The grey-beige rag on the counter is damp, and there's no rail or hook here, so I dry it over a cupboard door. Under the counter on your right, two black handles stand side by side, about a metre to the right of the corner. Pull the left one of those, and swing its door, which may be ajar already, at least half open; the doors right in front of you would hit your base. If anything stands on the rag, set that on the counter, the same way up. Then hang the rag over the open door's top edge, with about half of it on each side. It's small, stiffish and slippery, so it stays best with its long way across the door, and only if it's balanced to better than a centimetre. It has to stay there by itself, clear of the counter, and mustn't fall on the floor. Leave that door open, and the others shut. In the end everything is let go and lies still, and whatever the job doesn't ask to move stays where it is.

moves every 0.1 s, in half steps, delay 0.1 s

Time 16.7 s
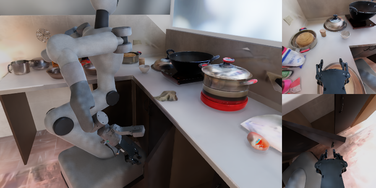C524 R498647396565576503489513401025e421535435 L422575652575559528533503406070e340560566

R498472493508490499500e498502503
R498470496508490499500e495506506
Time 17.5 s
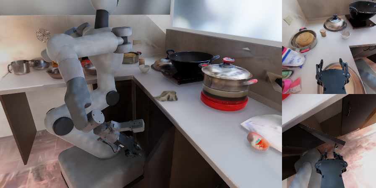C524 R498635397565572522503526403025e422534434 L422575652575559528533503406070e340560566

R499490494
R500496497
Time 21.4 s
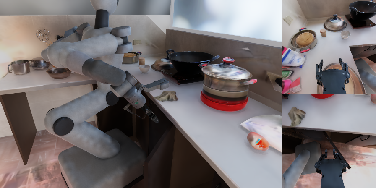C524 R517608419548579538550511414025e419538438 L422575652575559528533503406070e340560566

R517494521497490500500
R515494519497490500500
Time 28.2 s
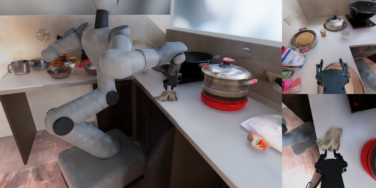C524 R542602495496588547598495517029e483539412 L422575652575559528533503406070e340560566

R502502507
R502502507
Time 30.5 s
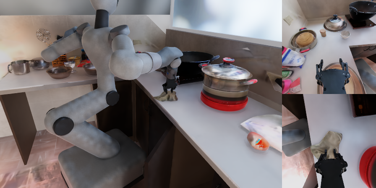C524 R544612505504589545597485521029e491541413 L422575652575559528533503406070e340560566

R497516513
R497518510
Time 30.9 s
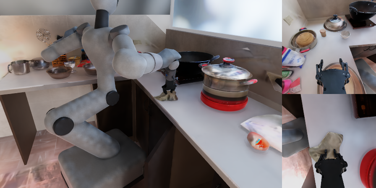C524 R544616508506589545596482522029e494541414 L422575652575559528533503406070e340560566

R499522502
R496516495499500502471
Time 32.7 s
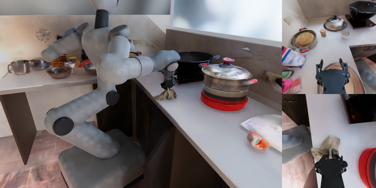C524 R542608507507580559596478519009e478546413 L422575652575559528533503406070e340560566

R493472492501500506492e492508501
R496468495501500506492
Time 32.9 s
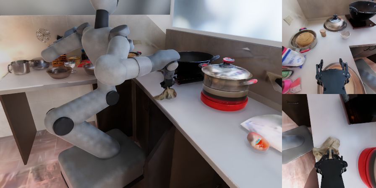C524 R541605506506580560596479518009e477547413 L422575652575559528533503406070e340560566

R495470494499500504492
R495470494498500506492
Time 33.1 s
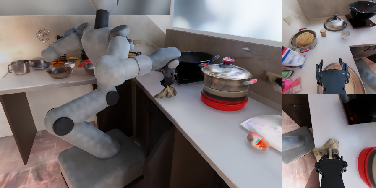C524 R540602505504580560597482518009e477547413 L422575652575559528533503406070e340560566

R495470494498500506492
R495470494499500504492
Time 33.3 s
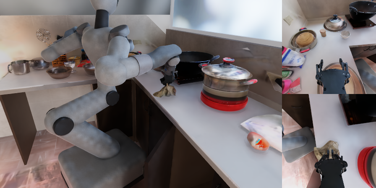C524 R540599504502581559597484518009e477547413 L422575652575559528533503406070e340560566

R496482495e504480495
R496482495500500503492e504476495
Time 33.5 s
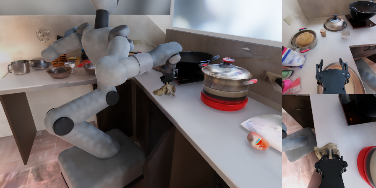C524 R539597504501581559597486518009e477546413 L422575652575559528533503406070e340560566

R490478493498498506492
R493472492498500506492
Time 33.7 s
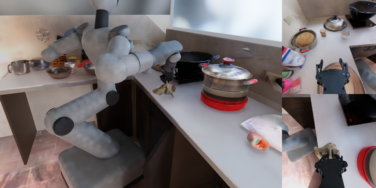C524 R538595503499581559598488518009e477544412 L422575652575559528533503406070e340560566

R495472491498500506492
R495472491498500506492
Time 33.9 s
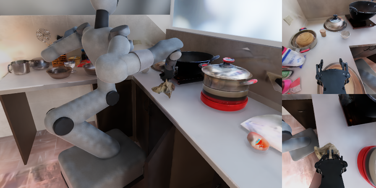C524 R537592503497581559598490518009e478543412 L422575652575559528533503406070e340560566

R499482494
R502494497e502484497
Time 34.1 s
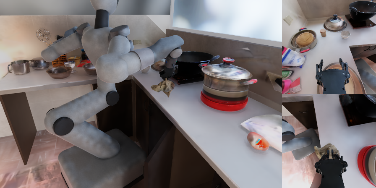C524 R537590502496581558598492518009e478543412 L422575652575559528533503406070e340560566

Re500484497
hold
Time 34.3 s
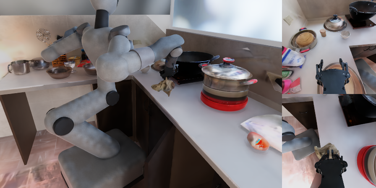C524 R537589502496581558598492518009e478542412 L422575652575559528533503406070e340560566

hold
hold
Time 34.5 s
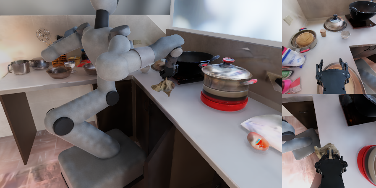C524 R537589502495581558598493518009e478541412 L422575652575559528533503406070e340560566

hold
R507500488502506501492e493500500
R524506455502524507492e467502500
R543512407505548514492e436504501
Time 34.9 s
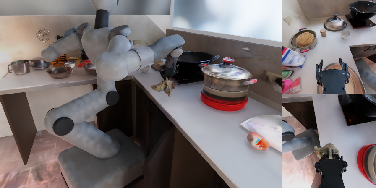C524 R538589500497581559599493515009e476541412 L422575652575559528533503406070e340560566

R550516359505568519492e410504506
R540522314507582523492e389500516
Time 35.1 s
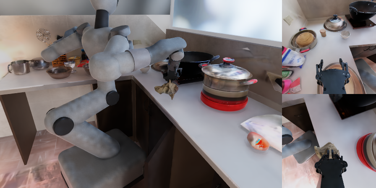C524 R543590489504580560600499495009e469542412 L422575652575559528533503406070e340560566

R515524280510592523492e378496527
R480522260510596523492e373492541
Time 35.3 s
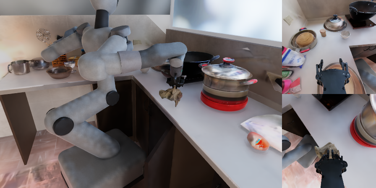C524 R547593469516578560594507466009e458542414 L422575652575559528533503406070e340560566

R444518258510596520492e378488550
R415510276509590517492e392484556
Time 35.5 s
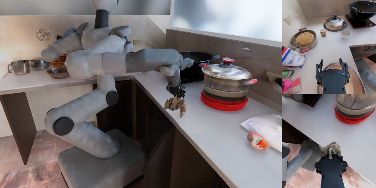C524 R544595445529578555576516437009e445541418 L422575652575559528533503406070e340560566

R401504310507578513492e410482555
R409500359507560508492e433486547
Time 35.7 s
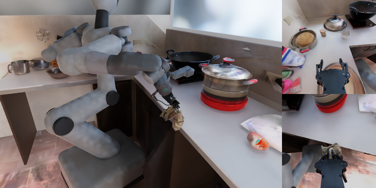C524 R536596423541578547553522418009e435540424 L422575652575559528533503406070e340560566

R436498416504536505492e460490530
R472498468500514503492e483496512
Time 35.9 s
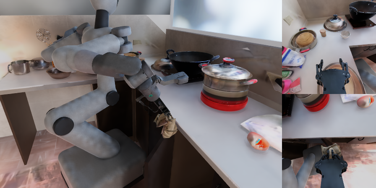C524 R527596411547578541536525410009e430538428 L422575652575559528533503406070e340560566

R492498494
hold
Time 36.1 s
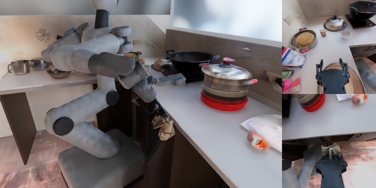C524 R526595408548579539533525409009e428538429 L422575652575559528533503406070e340560566

hold
hold
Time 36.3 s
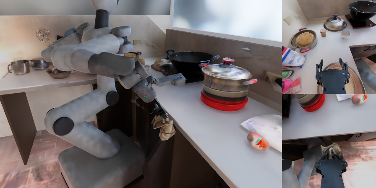C524 R525595408548579539533525409009e428538429 L422575652575559528533503406070e340560566

hold
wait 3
R499540492501504498492e502514501
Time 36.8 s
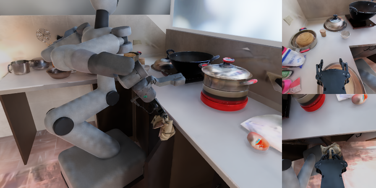C524 R525595408548579539533525409009e428538429 L422575652575559528533503406070e340560566

R493626482501508498492e508544503
R485694491503510500492e512568507
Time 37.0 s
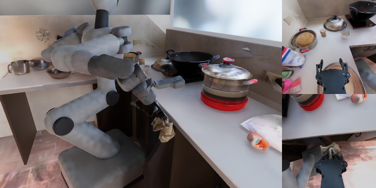C524 R525602406549579537531524408009e428540429 L422575652575559528533503406070e340560566

R485668509503506502492e512558507
R493580515e509530502
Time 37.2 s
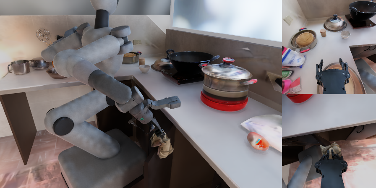C524 R523621405550579536528524407009e429546430 L422575652575559528533503406070e340560566

R502518507
R502504501
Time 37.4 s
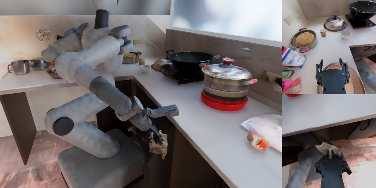C524 R523626407550579536528525407009e430549430 L422575652575559528533503406070e340560566

R500504500
R500504500
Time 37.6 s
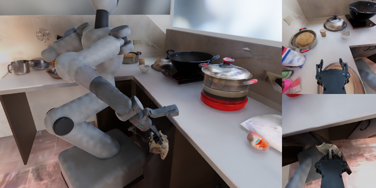C524 R523626407550579536528525407009e430549430 L422575652575559528533503406070e340560566

R502504501
hold
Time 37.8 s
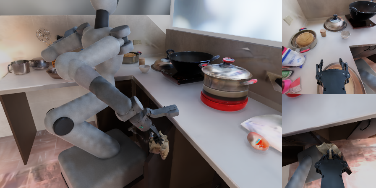C524 R523627407550579536528525407009e430549430 L422575652575559528533503406070e340560566

hold
hold
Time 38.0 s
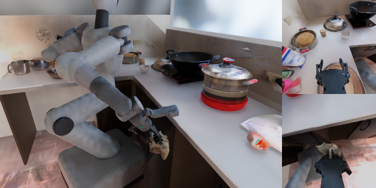C524 R523627407550579536528525407009e430549430 L422575652575559528533503406070e340560566

hold
hold
R500500500500500500516
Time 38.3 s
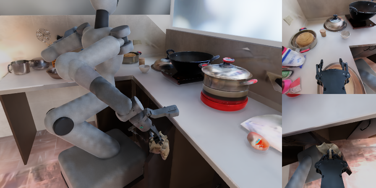C524 R523627407550579536528525407009e430549430 L422575652575559528533503406070e340560566

R500500500500500500516
R500500500500500500513
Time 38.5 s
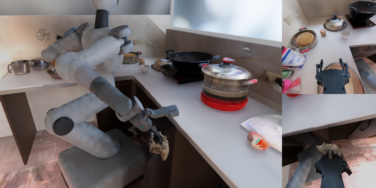C524 R523627407550579536528525407016e430549430 L422575652575559528533503406070e340560566

hold
hold
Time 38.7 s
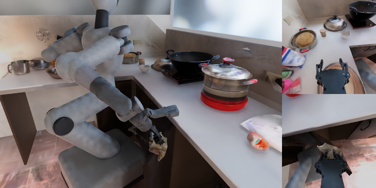C524 R523627407550579536528525407024e430549430 L422575652575559528533503406070e340560566

hold
hold
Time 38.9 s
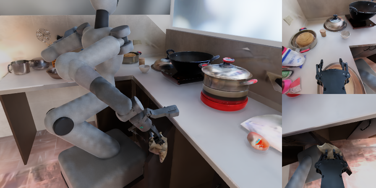C524 R523627407550579536528525407024e430549430 L422575652575559528533503406070e340560566

hold
hold
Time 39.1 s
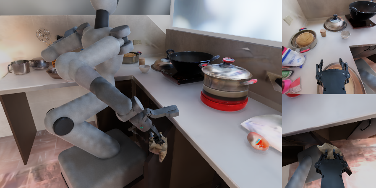C524 R523627407550579536528525407024e430549430 L422575652575559528533503406070e340560566

hold
hold
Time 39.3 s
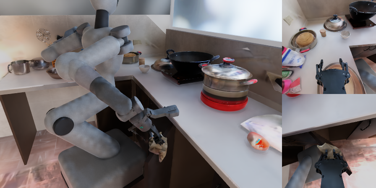C524 R523627407550579536528525407024e430549430 L422575652575559528533503406070e340560566

R500466497501498498500e498484496
R500400497501490498500e493452490
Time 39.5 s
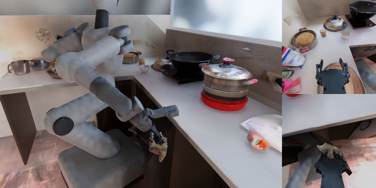C524 R523626407550578537528525408024e430548430 L422575652575559528533503406070e340560566

R501382498498486499500e494442488
R502434497497492500500e499466492
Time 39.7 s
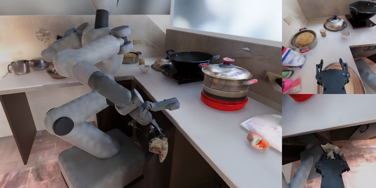C524 R523616407549578539532526409024e429544429 L422575652575559528533503406070e340560566

R500482500
R500496503
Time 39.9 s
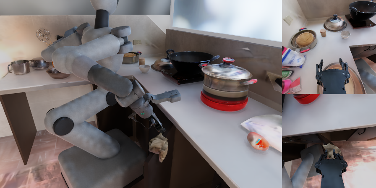C524 R523611406548578540534525409024e429541428 L422575652575559528533503406070e340560566

hold
hold
